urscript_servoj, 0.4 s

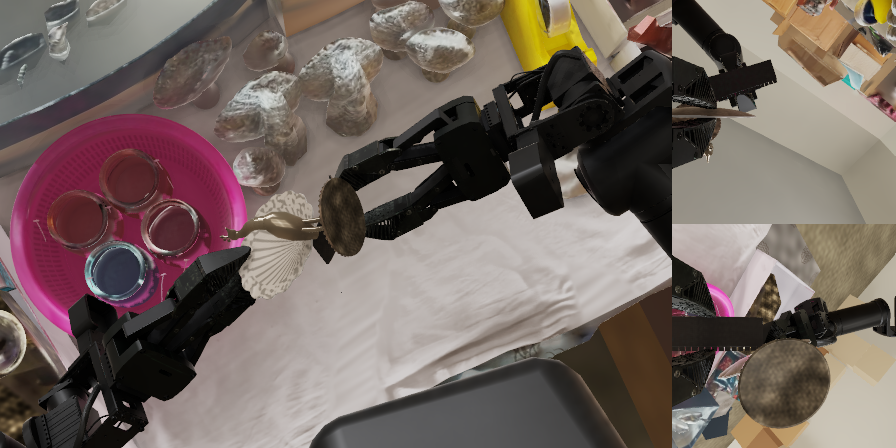R joints -7 -31 19 -109 -2 -23 77, 310 0 365, -15 92 -36, 75 35 57, 31. L joints 22 46 -13 -98 151 61 -14, 285 101 373, 46 -85 26, 46 48 75, 9. Camera 168 42 1230, 15 -4 -99, -25 -97 0
servoj([-0.1242, -0.5419, 0.3318, -1.8970, -0.0373, -0.4093, 1.3358]) # right
rq_move(171) # right
servoj([0.3885, 0.8056, -0.2197, -1.7032, 2.6330, 1.0675, -0.2464]) # left
rq_move(232) # left

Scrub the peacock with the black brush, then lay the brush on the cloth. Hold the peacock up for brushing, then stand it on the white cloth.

servoj([-0.1521, -0.5957, 0.3399, -1.8094, 0.0016, -0.5503, 1.3988]) # right
rq_move(255) # right
servoj([0.3495, 0.8300, -0.1469, -1.7351, 2.4604, 1.0477, -0.2287]) # left
rq_move(255) # left
